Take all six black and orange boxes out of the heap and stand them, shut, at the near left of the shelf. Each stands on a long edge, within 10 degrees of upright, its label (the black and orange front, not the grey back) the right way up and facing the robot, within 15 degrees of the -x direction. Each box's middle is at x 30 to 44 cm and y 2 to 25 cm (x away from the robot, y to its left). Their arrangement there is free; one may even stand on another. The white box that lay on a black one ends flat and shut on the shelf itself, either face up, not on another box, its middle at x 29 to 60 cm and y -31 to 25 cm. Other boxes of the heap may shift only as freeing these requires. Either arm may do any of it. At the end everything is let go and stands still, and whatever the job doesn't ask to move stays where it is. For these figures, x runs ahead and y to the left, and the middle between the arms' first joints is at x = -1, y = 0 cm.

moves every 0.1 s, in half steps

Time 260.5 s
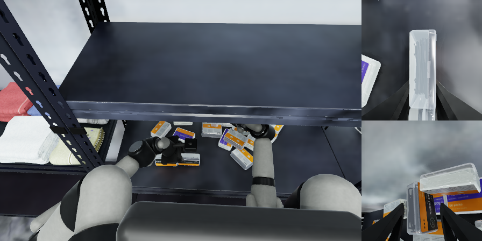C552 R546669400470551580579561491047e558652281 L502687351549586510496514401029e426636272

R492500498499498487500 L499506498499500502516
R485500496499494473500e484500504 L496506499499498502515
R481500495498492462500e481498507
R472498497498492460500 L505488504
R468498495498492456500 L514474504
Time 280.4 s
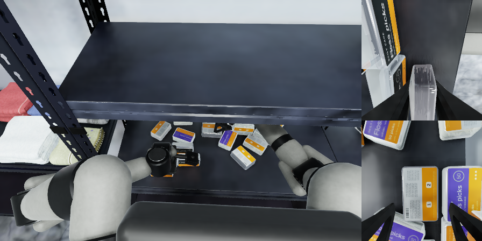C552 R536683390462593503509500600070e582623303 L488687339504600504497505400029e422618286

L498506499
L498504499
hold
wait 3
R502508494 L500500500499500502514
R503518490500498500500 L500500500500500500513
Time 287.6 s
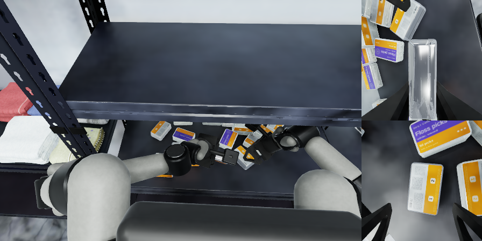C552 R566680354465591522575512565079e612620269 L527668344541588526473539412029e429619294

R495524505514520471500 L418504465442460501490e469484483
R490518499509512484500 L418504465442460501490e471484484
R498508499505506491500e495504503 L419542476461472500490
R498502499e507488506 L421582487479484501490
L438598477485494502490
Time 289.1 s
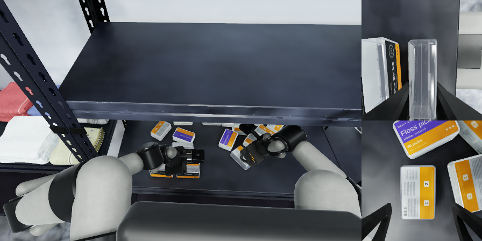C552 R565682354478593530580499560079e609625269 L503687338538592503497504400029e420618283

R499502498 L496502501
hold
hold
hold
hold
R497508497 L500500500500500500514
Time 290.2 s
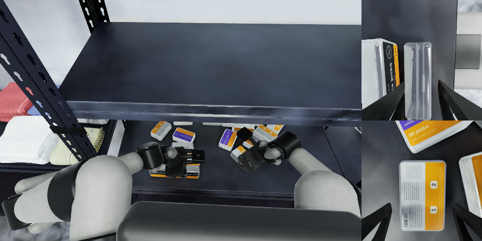C552 R564690353478593530580500560079e609626269 L503687337538592502497504400040e420617284

R498524499 L519448505
R504510507 L531428506
R502504507502500499460 L561430512518518495512
R501500504502500501460 L580448520533532492512
R499498504500500500460 L581470530546538492507
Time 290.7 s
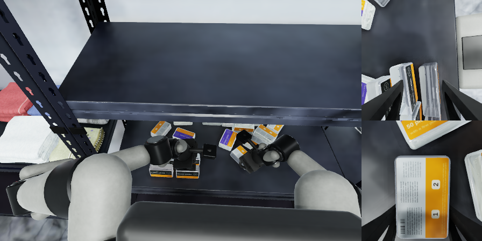C552 R565694352478593530580500560057e609626269 L514674341540591512484520403050e422613290

R498500501500500500460 L581478539553540489500e520492524
R498486501500500500460 L573486543555540490500e520494524
R498474501500500500460 L573484543556540490500
R500446500498500508490 L580482542556540490500
R500420506498502516490 L582486535552542491500
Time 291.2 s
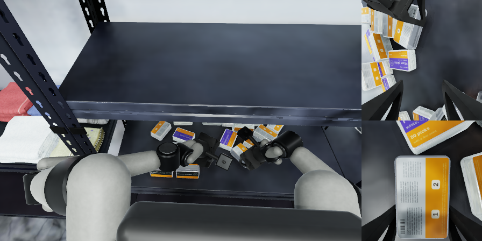C552 R564687353474592530581504559057e610624269 L533671350556575535456563436051e428614295

R508440508492502537490 L581484537553542489500
R503472503484502558490e527460491 L581482539555540490500
R512490503483506555490e519470493 L573484530546536492500
R515496500483506547490 L567484522539532492500
R501492502491502535490 L547486519529522493500
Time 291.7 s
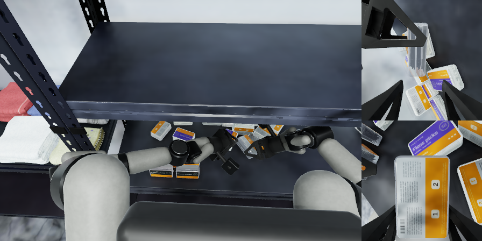C552 R566679356439576522573542554057e614617268 L549669358573555540448583481051e436617301

R500494500494500523490 L534488513520512495500
R494496498496500514490 L519490507511506499500
R496498501 L512490503
R496496499 L508492502
R498496499 L506496502
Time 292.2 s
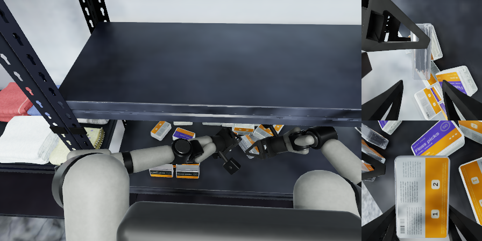C552 R566679356434572521570549553057e614617268 L551668359575552541448585488051e439618302

R498496501 L506494502
R496498499 L506496502
L506496502
L504498501
hold
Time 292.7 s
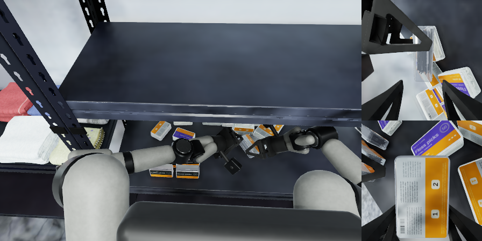C552 R566679356434572521570549552057e614617268 L552668359576551541448585489051e440618303

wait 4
L511506507
L521510516
L534514522
L542520522499500498500
L539520515
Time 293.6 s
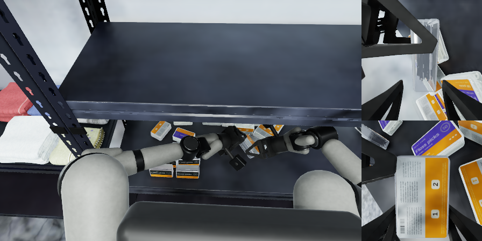C552 R566679356434572521570549552057e614617267 L558672364575552541448584489051e446621305

L533516509
L517506505499502498460
L508500502501500498460
L502498501501500498463
L502496499501500498472
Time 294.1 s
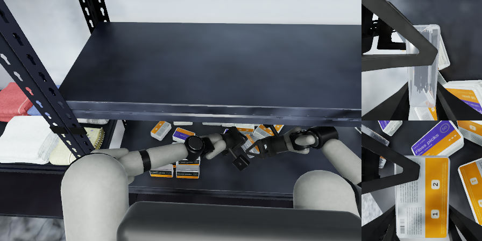C552 R566679356434572521570549552058e614617267 L561674365575552540447584489029e450623306

L502496499501500498472
L502496499501500498472
R500502500501500498523
R500500500501500498523
R502502501501500498520
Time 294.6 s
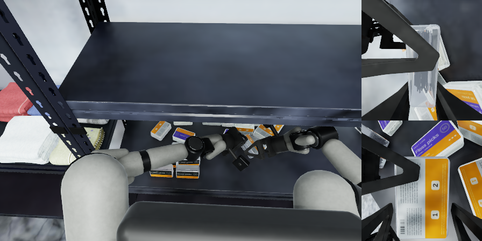C552 R566679356434572521570549552077e614617267 L561674365575552540448584489029e450623306

hold
hold
hold
hold
R509490498500500500511
R518482496500500500511
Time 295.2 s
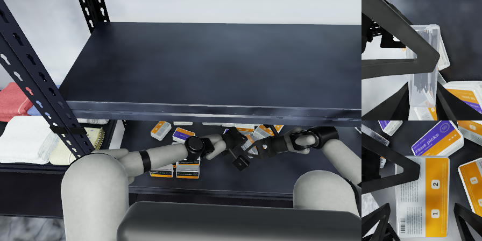C552 R567678356434572521570549552086e615616267 L561674365575552541448585489029e450623306

R534464490500500500507 L496498501495496503490
R544452483 L492500500489490503490
R538462483 L478504496475478508490
R523478483 L466510497465468513490
R506492487 L454514496455460519490
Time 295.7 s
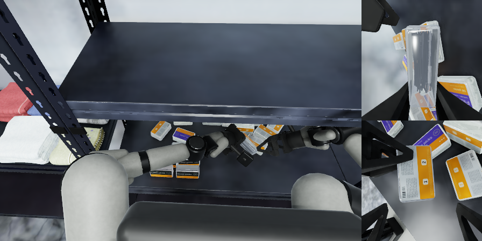C552 R575669354434572522570548552089e619608264 L557673366564563544448578464029e448623305

R498500491 L450514495451454520490
L450508493451452520490
L451510489449454519490
L451506489450456517490
L453498489450456515490
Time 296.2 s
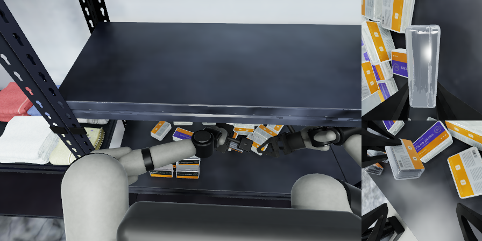C552 R575669353434572521570549552089e619608264 L542677364533589531466542416029e450623306

L436494493452454516490
L422496491452454518490
L413520493458460516490
L414538495465468513490
L442556491477482508490
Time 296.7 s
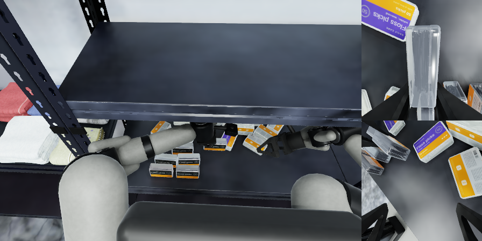C552 R575669353434572521570549552089e619608264 L526678364517598508494509401029e451619310

L467564493488494505490
L471544492
L452526493
L438508500
L433504503e453500475
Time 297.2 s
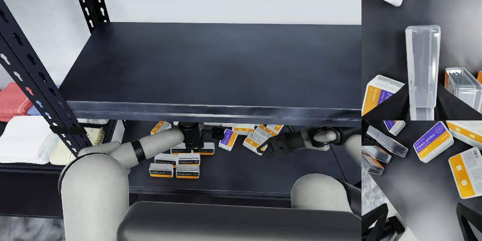C552 R575669353434572521570549552089e619608264 L514686365514599505497505400029e445620306

L436506497e453500473
L434510490
L443510489
L455506492
L480506490
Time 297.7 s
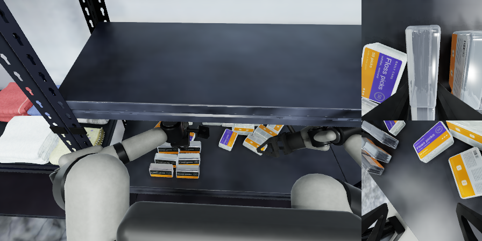C552 R575669353434572521570549552089e619608264 L501686365514599505497506400029e436619301

L492506490
L499504489
L500502492
L498504491
L498504491
L497502495
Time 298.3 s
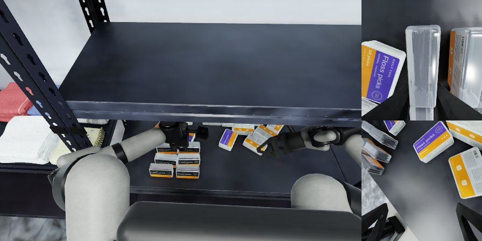C552 R575669353434572521570549552089e619608264 L501687365514599505497505400029e436619301

L501502496
L501502496
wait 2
L501502498500500500514
L501502498500500500514
L501502498500500500512
hold
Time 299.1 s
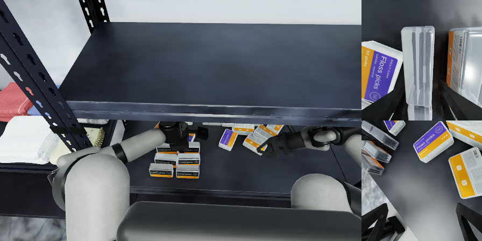C552 R575669353434572521570549552089e619608264 L501687364514599504497504400040e436619301

hold
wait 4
L504486501
L510474501
L525446501
L539420502
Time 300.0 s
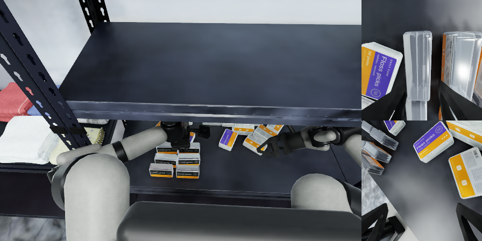C552 R575669353434572521570549552089e619608264 L502684363513599503498503400040e436618302

L569432506502502499540
L596456503502502499540
L582484497500502500535
L552494500500502500516
L519496507502500501507
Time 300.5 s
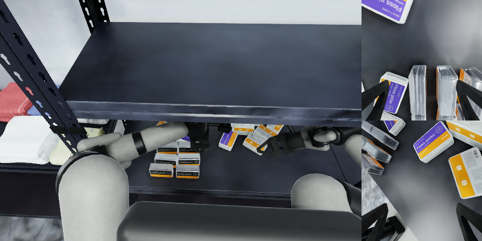C552 R575669353434572521570549552089e619608264 L519674362515599503496503400088e446615309

L504496507
L503496505
L503496505
L503496505
L501498504
hold
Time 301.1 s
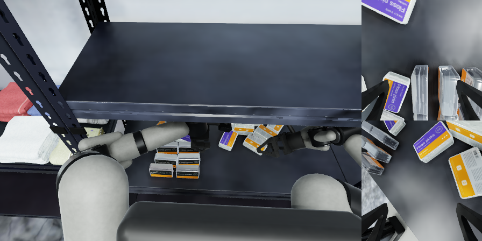C552 R575669353434572521570549552089e619608264 L520674363515599504497504400089e447615310

hold
hold
hold
hold
hold
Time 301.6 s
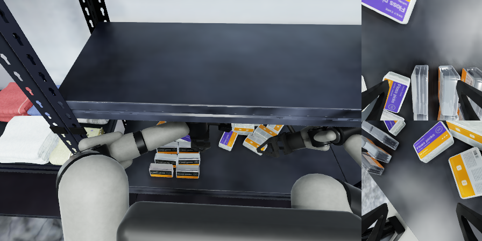C552 R575669353434572521570549552089e619608264 L520674363515599503497504400089e447615310

hold
hold
hold
hold
hold
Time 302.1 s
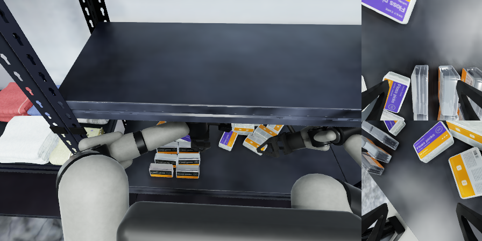C552 R575669353434572521570549552089e619608264 L520674363515599503497504400089e447615310

hold
hold
hold
hold
hold
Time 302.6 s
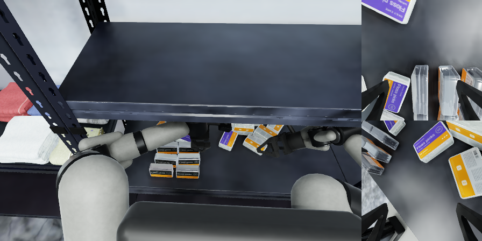C552 R575669353434572521570549552089e619608264 L520674363515599503497504400089e447615310

done
